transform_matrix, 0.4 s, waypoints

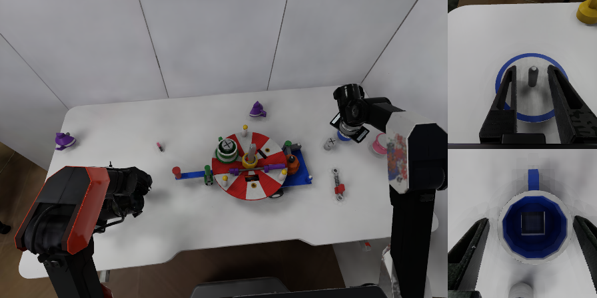R 491 -406 28, 31 -40 -86, -79 -61 0, 73. L 271 438 47, -1 92 -39, 100 1 -2, 26. Camera 73 61 688, 51 -5 -86, -9 -100 0
right matrix: 0.529 -0.789 0.314 0.491 -0.678 -0.615 -0.403 -0.406 0.511 0.000 -0.860 0.028; gripper: 0.073
left matrix: 0.014 1.000 -0.012 0.271 0.386 0.006 0.922 0.438 0.922 -0.018 -0.386 0.047; gripper: 0.026

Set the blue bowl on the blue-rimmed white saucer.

right matrix: 0.525 -0.794 0.307 0.492 -0.685 -0.608 -0.402 -0.411 0.505 0.001 -0.863 0.019; gripper: 0.074
left matrix: -0.012 1.000 -0.018 0.270 0.383 0.021 0.923 0.447 0.923 0.004 -0.384 0.046; gripper: 0.025
